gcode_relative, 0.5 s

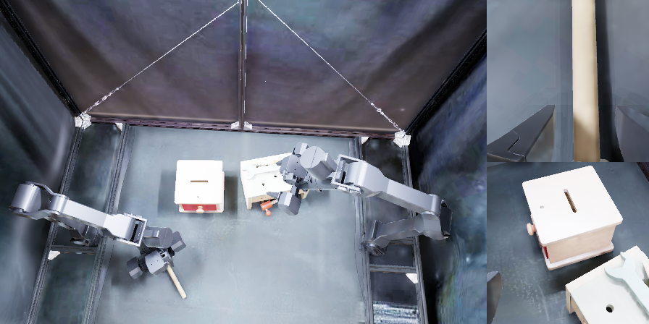R 102 -119 315, 22 74 -64, 96 -29 -1, 86. L -93 200 27, -36 -37 -85, -54 83 -13, 30. Camera -291 -33 1326, 40 0 -92, 3 -100 1

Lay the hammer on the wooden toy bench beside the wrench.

T2 G91 G1 X-0.1 Y-0.8 Z-0.2 A-0.1 B0.0 C-0.2 S0.0
